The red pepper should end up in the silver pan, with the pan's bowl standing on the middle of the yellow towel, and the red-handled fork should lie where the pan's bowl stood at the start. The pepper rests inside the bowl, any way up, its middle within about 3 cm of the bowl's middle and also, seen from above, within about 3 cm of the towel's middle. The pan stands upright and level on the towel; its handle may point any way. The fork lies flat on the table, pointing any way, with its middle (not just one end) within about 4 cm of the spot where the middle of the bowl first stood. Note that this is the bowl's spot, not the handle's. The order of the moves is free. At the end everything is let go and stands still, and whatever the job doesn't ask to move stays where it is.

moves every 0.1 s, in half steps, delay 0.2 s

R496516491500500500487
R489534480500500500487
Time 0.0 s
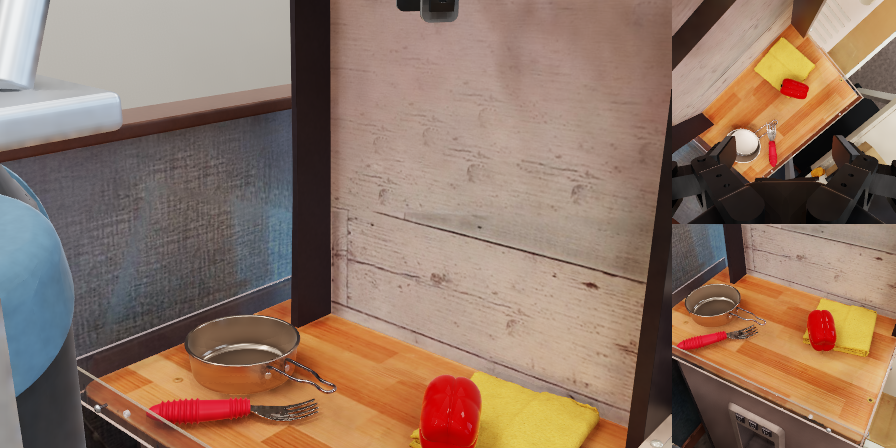C518 R513510387502600501509501400085

R489574472500500500488
R492600469
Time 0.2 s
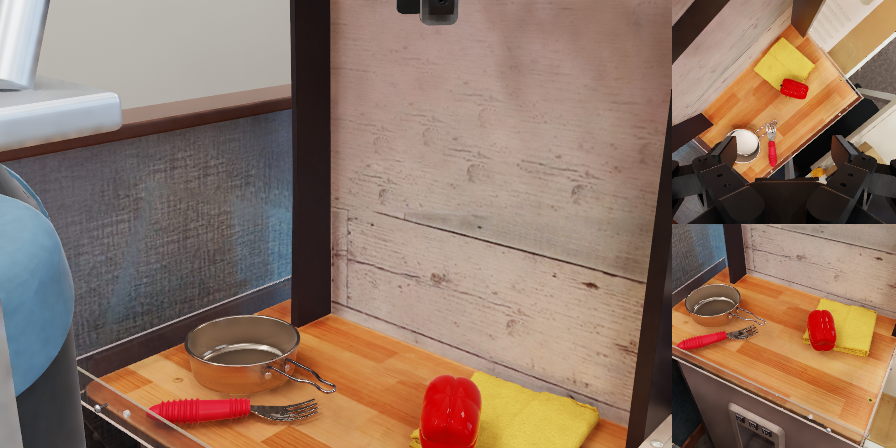C518 R513511386502600501509501400078

R500626475500470500500
R506628482499440502500
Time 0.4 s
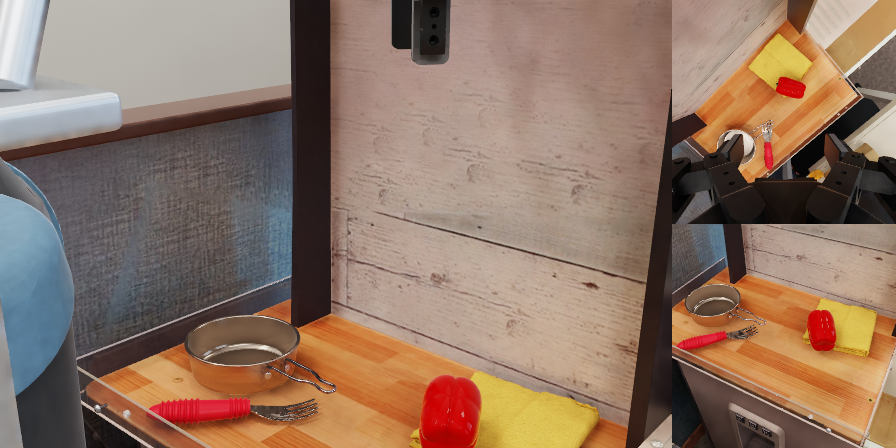C518 R512517384502600501509501400072

R512622491499412502500
R515610492499408502500
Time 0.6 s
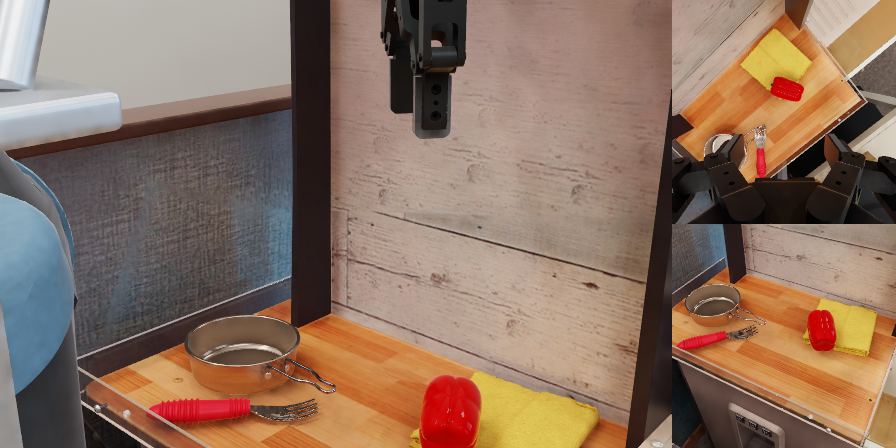C518 R512528382502600501519501402072

R516600496499404502500
R516598498499404502500
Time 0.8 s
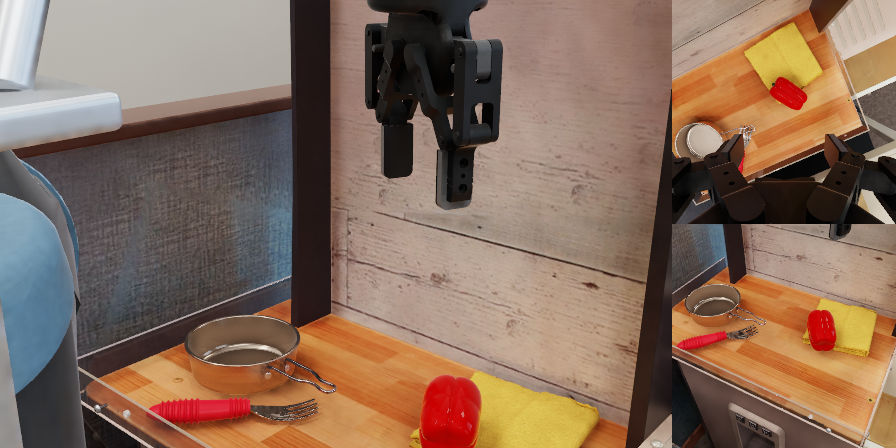C518 R513539381501600501545500411072

R519600502499404502500
R519606502498406500500
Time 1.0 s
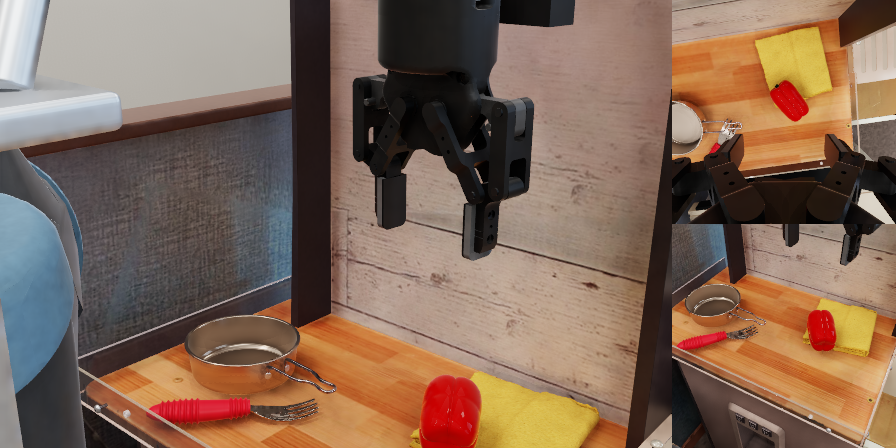C518 R515547381501600501569500428072

R517594502498426500500
R513580501498444500500
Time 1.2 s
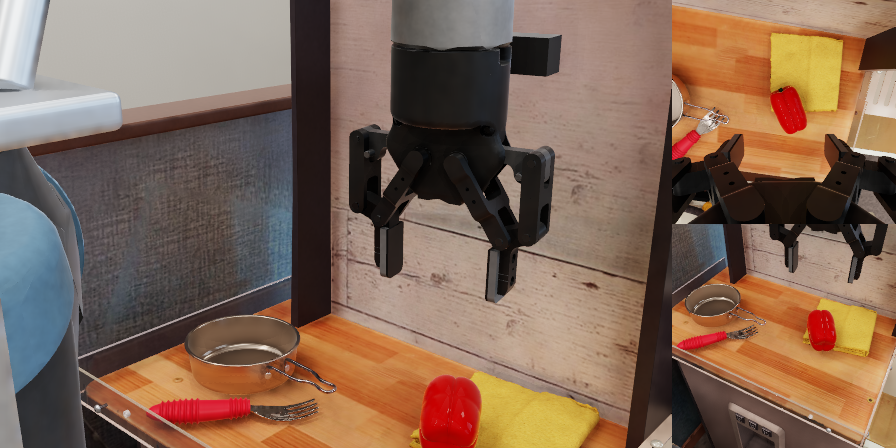C518 R517556381501600501588500452072

R506544501499472502500
R500522498499488502500
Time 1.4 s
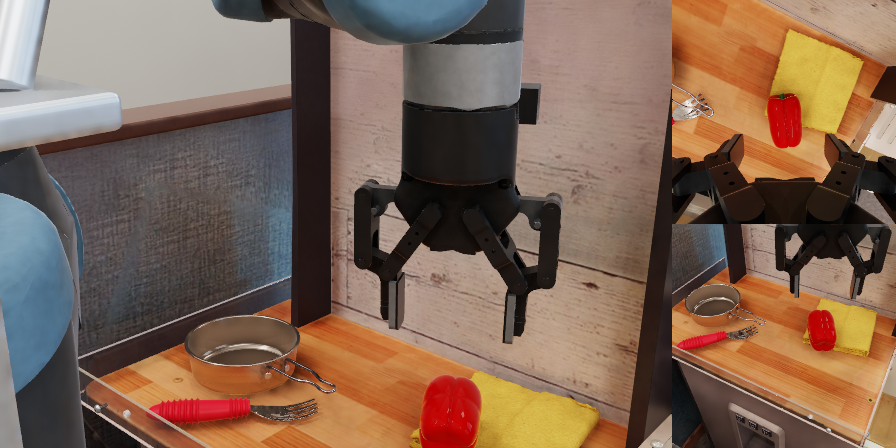C518 R519564381501600501596499473072

R495504497
R495504497
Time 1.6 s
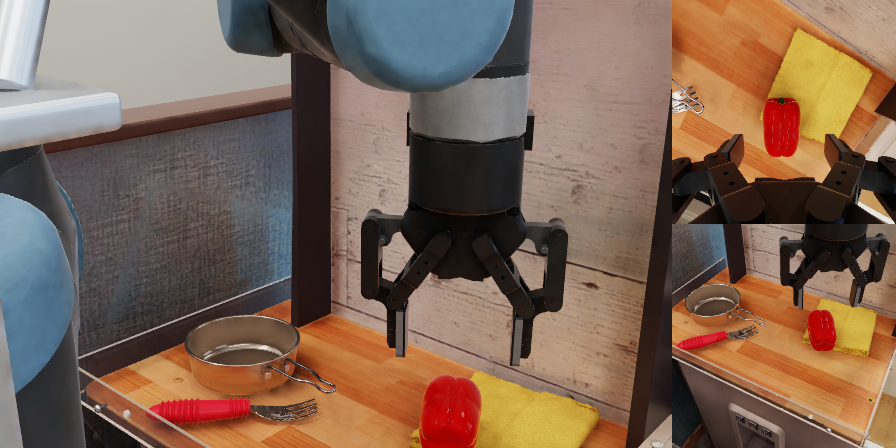C518 R520568382501600501598499482072

R496504499
R496504499
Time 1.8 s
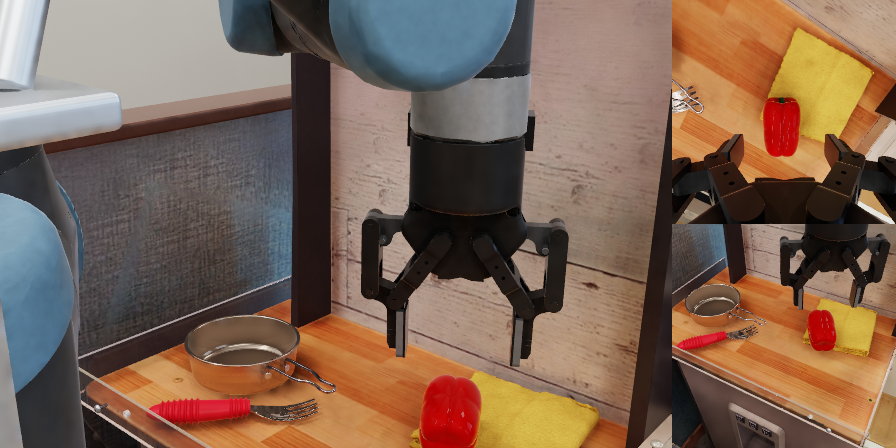C518 R520568381500600500598500482072

R496504499
hold
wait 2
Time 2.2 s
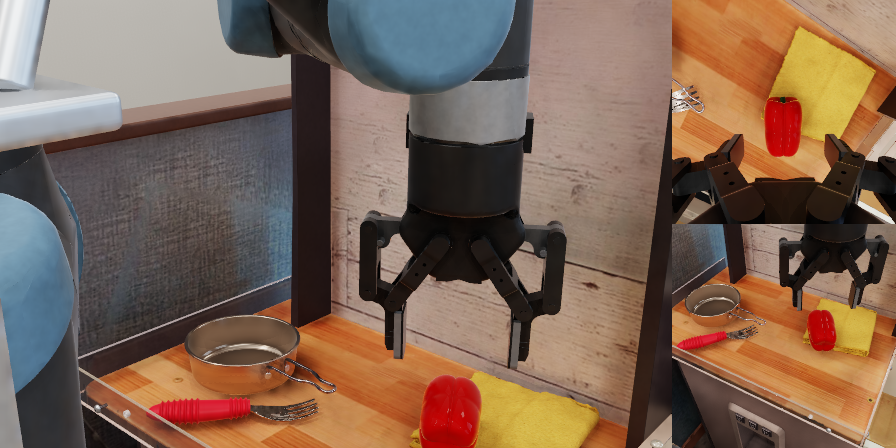C518 R520568381500600500598500482072

hold
R500518500
R500536500
R498552500500502500500
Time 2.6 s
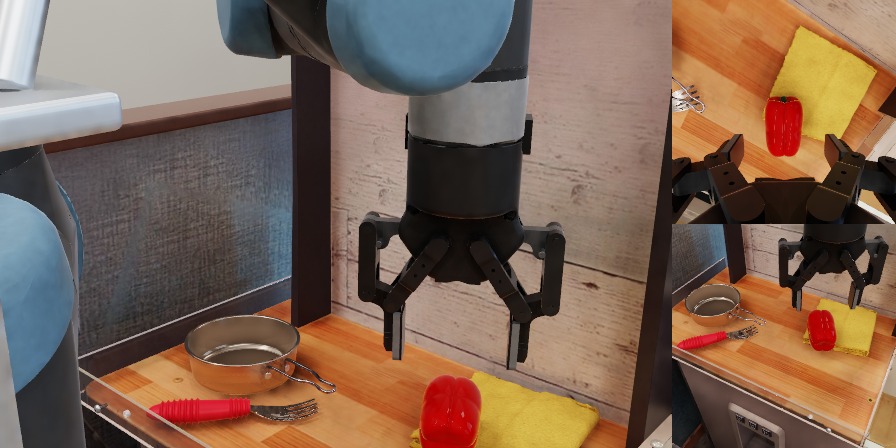C518 R520569381500600500598500482072

R498554500
R498546500
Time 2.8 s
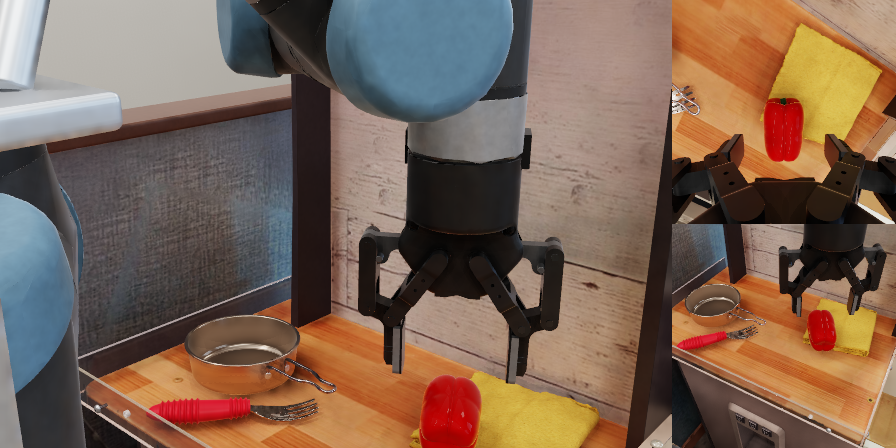C518 R520572381500600500598500481072

R498538500
R499528502
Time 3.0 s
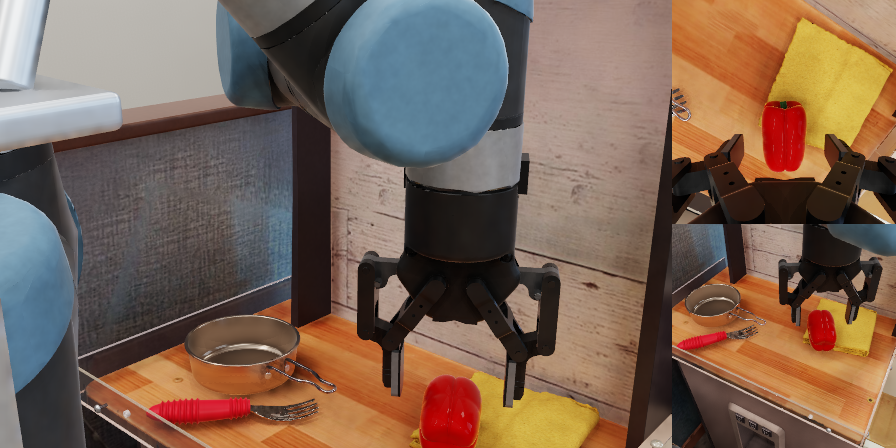C518 R520577381500600500598500481072

R499524502
R500514500500502500460
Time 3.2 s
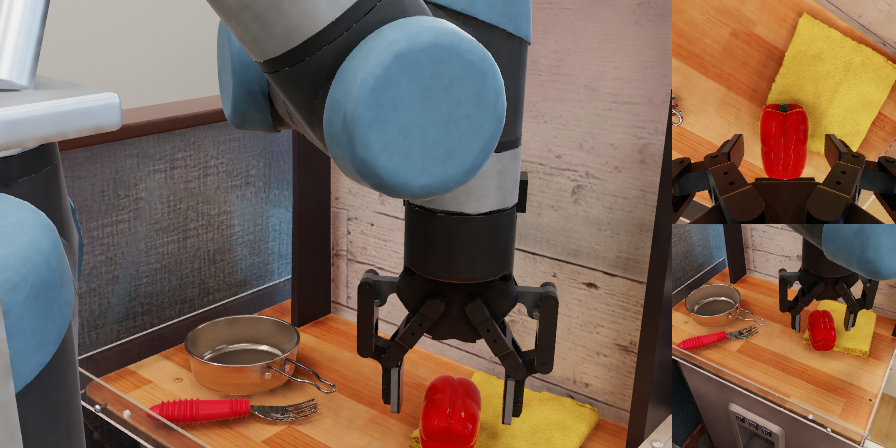C518 R520580381500600500598500481072

R500506500500502500460
R500500500500500500460
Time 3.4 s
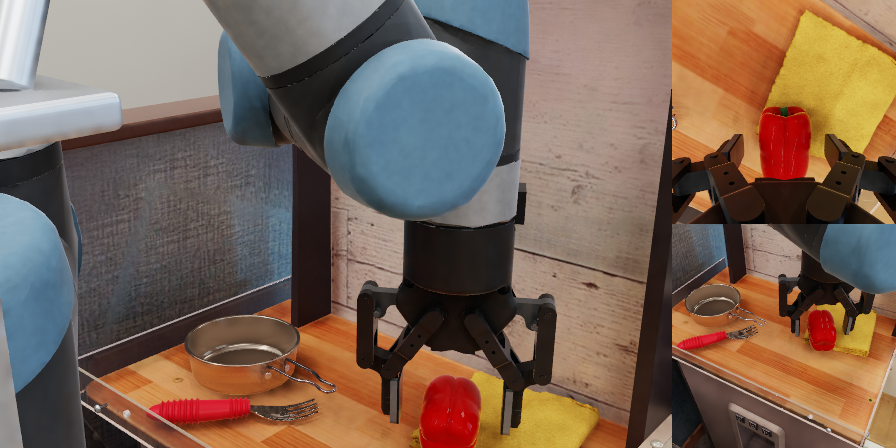C518 R519582382500600500598500481071

R500500500498500500460
R500500500500500500460
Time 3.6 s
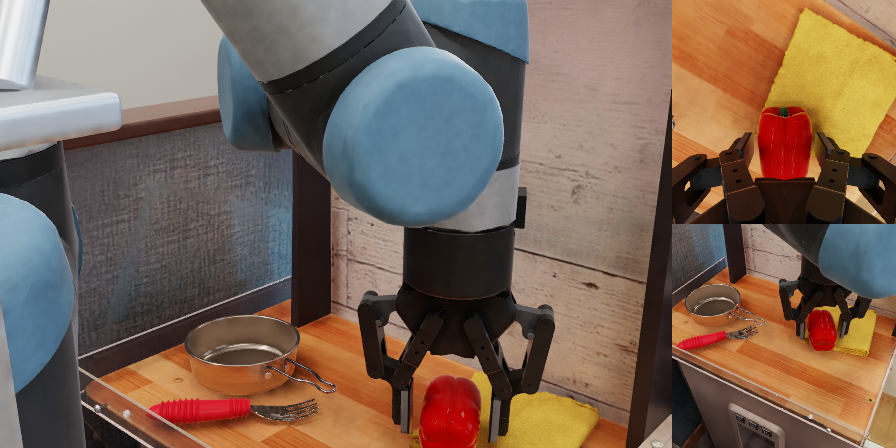C518 R519582382500600500598500480048

R500500500500500500460
R500498500500500500460
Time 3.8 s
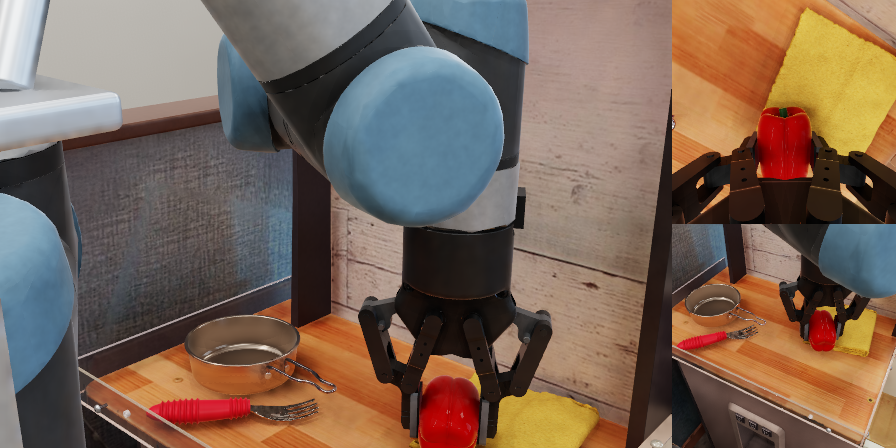C518 R519582381500600500598500480040

R500498500500500500460
hold
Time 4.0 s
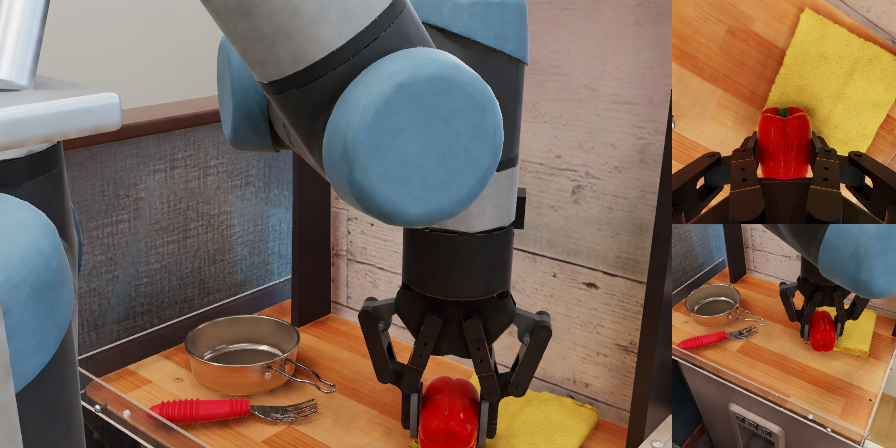C518 R519582381500600500598500480040

hold
hold
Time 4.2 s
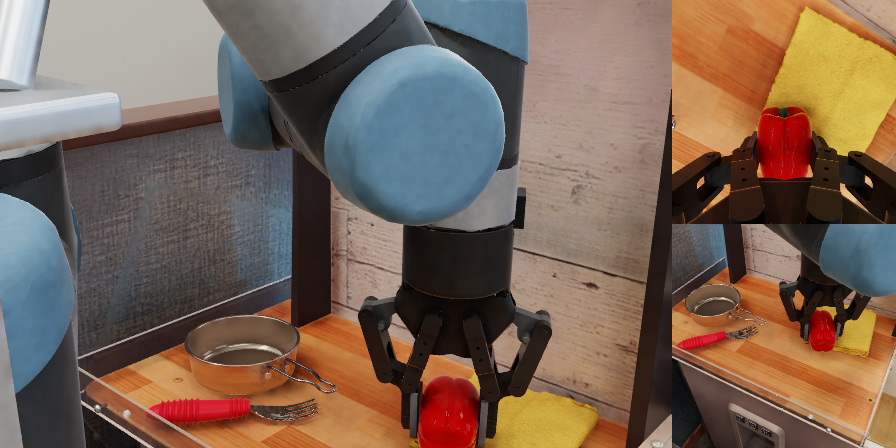C518 R519582381500600500598500480040

hold
R500478500
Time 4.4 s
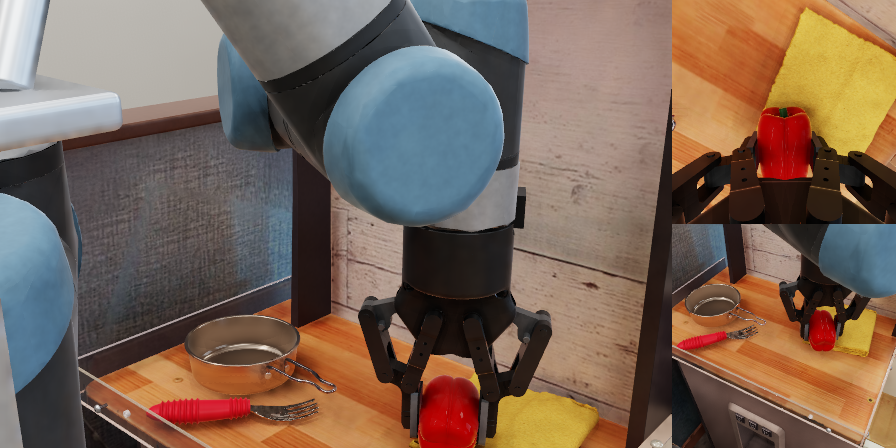C518 R519582381500600500598500480040

R500456500
R483422514500484500490
R464406529500470500490
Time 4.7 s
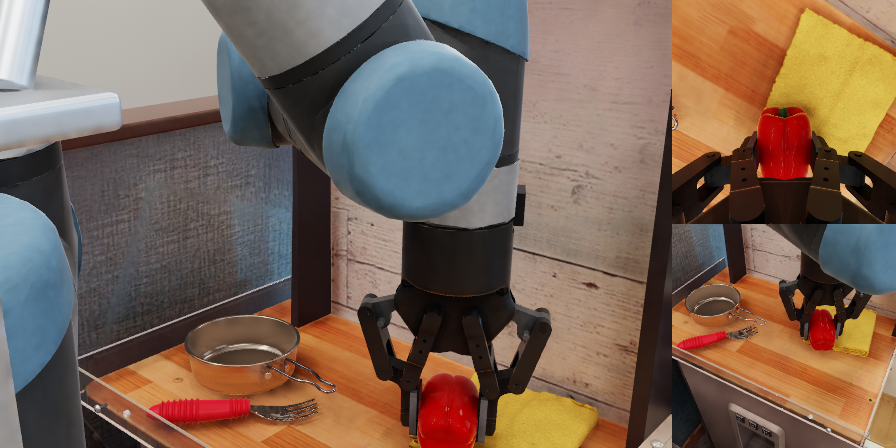C518 R519580381500600500598500480040

R424428562500444500490
R398464580500432500490
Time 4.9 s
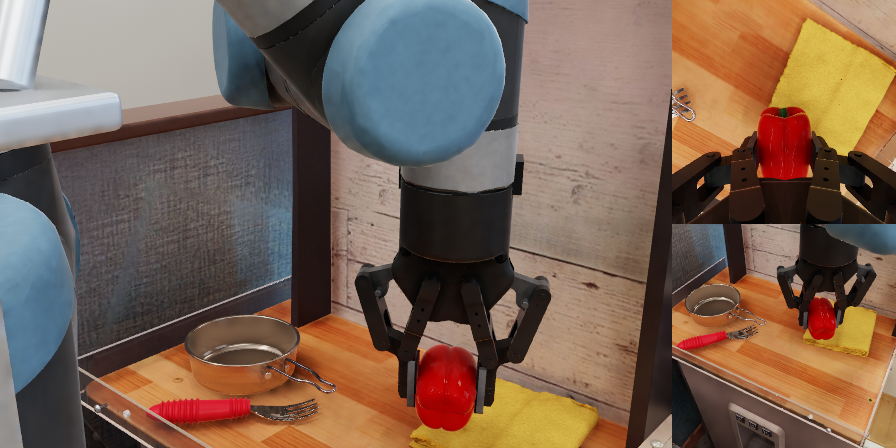C518 R517574383500600500599500485040

R377496594500418500490
R375498594500416500490
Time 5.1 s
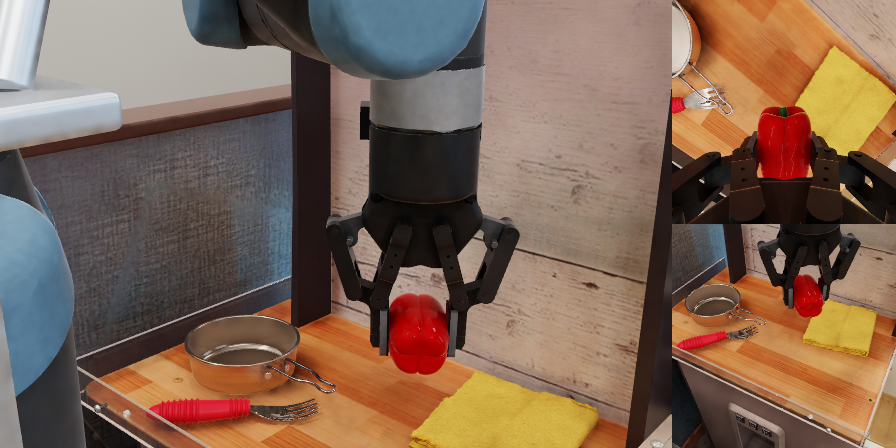C518 R511567388500600500600500502040

R380508591500420500490
R386516590500426500490
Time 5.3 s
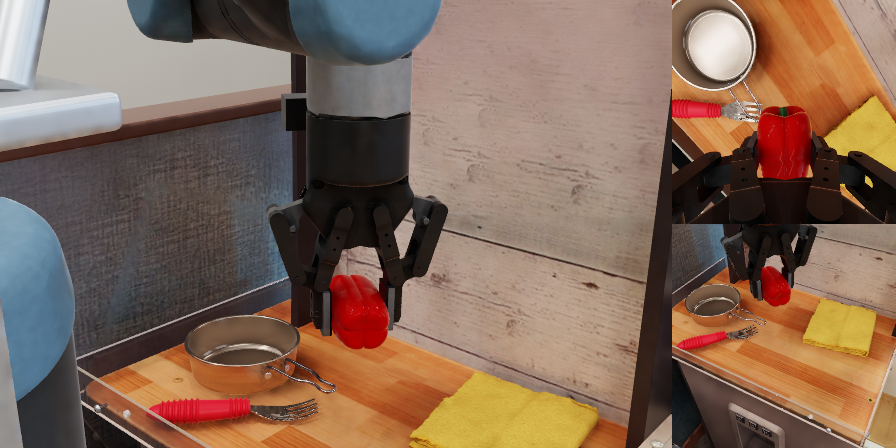C518 R499567397500600500596500527040

R412528569500448500490
R432532551500464500490
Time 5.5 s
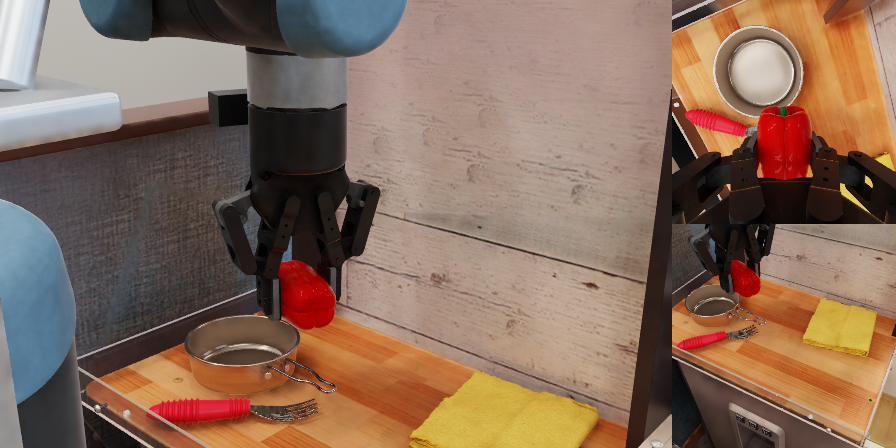C518 R488568405500600500587501550039

R469522524500484500490
R486510512500492500490
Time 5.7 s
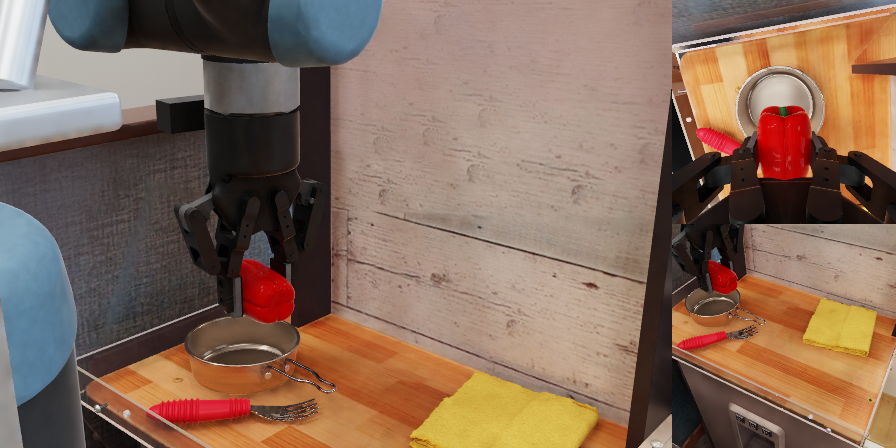C518 R480570411500600500577500564039

hold
hold
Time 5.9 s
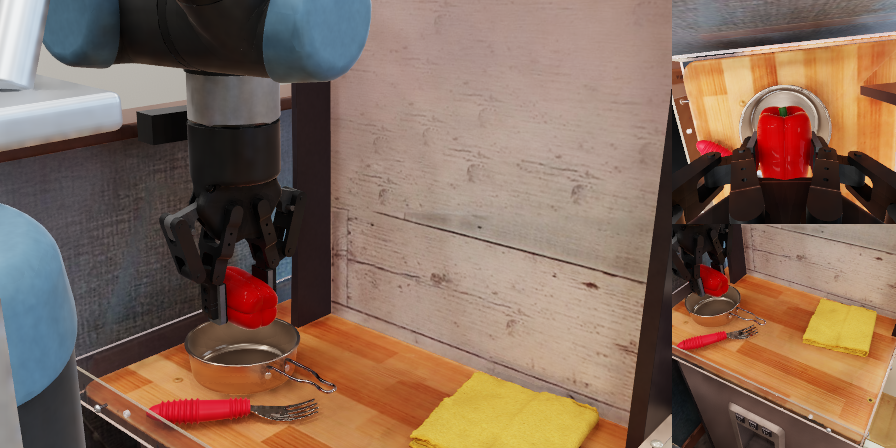C518 R478572413500600500574500567039

hold
R500520502
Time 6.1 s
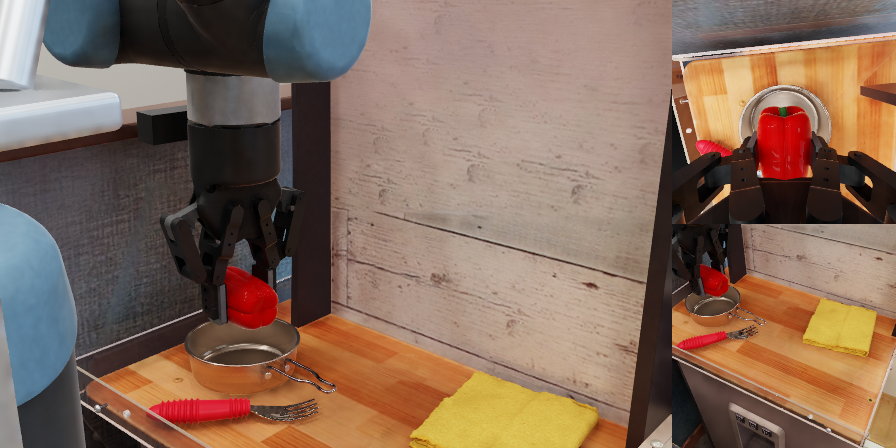C518 R478572413500600500574500567039

R500542502
R500554500
R500552500
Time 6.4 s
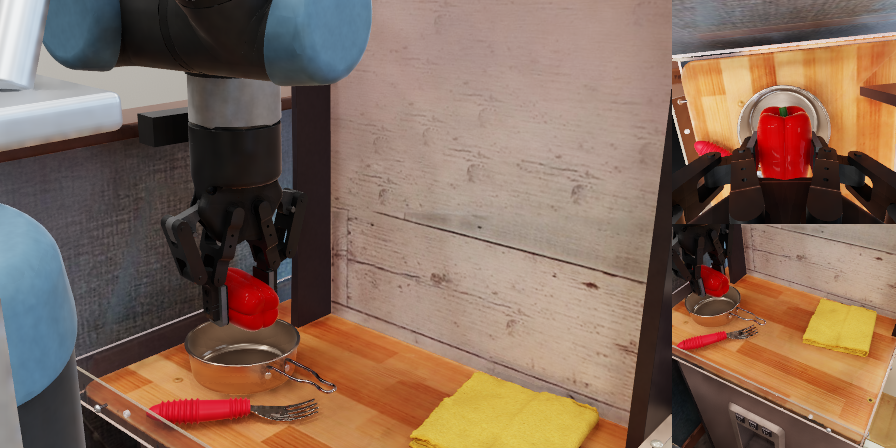C518 R478574413500600500574500567039

R500540498
R500534498
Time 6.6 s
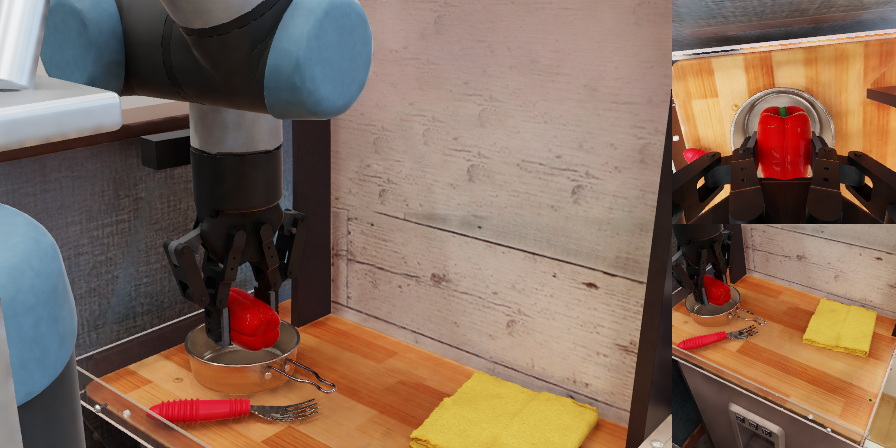C518 R478578413500600500574500567039

R499518496
R499510496
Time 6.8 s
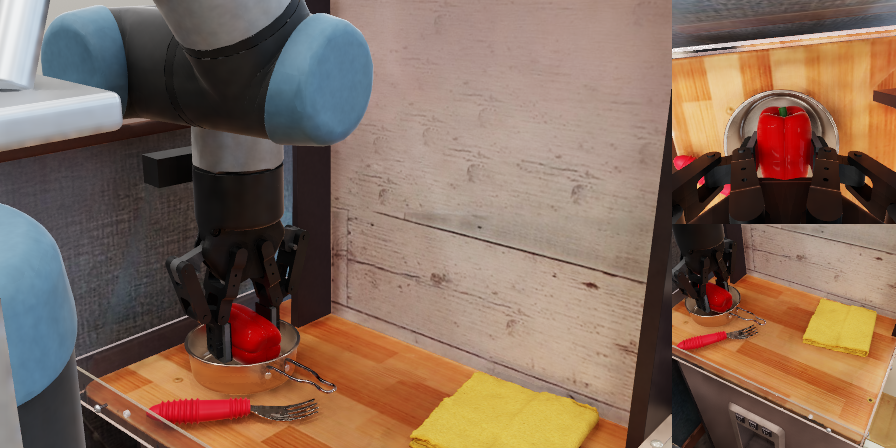C518 R478582414500600500574500567039

hold
hold
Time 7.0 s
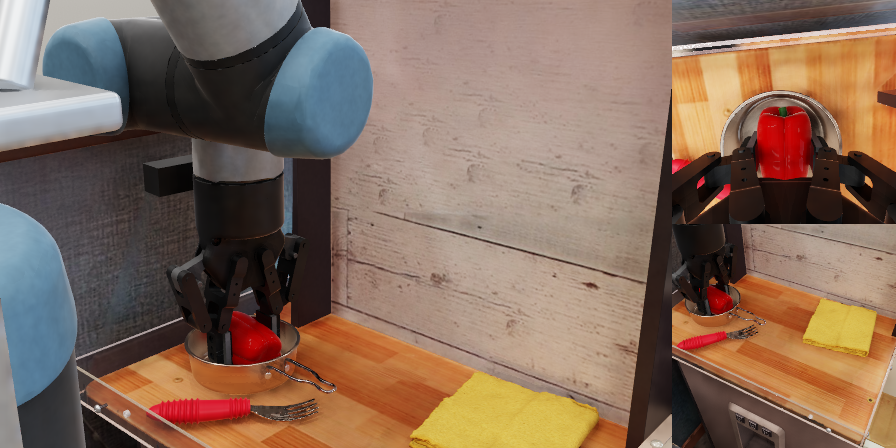C518 R478583414500600500574500567039

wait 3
R500500500500500500514
R500498500500500500512
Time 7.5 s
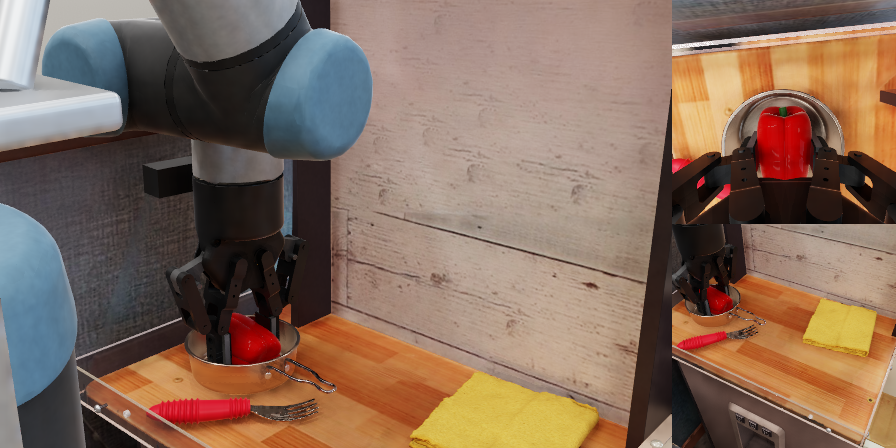C518 R478583413500600500574500567039

R500498500500500500512
R500498500500500500506
